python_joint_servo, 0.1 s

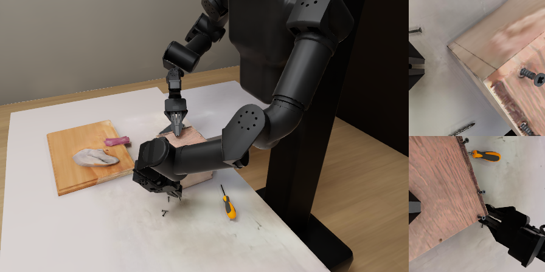R joints 29 -52 13 -138 -6 39 34, 237 -145 165, 23 60 -76, 93 -36 0, 0. L joints -44 16 -74 -59 -12 3 -82, 317 28 45, -51 -19 -84, -74 60 31, 6. Camera 597 752 749, -39 -75 -53, -89 47 0
right.servo_j([0.507, -0.904, 0.221, -2.410, -0.107, 0.685, 0.598])
right.gripper.move(0.000)
left.servo_j([-0.760, 0.284, -1.300, -1.036, -0.216, 0.050, -1.426])
left.gripper.move(0.006)

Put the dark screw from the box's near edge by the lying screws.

left.servo_j([-0.756, 0.266, -1.305, -0.997, -0.218, 0.029, -1.412])
left.gripper.move(0.000)
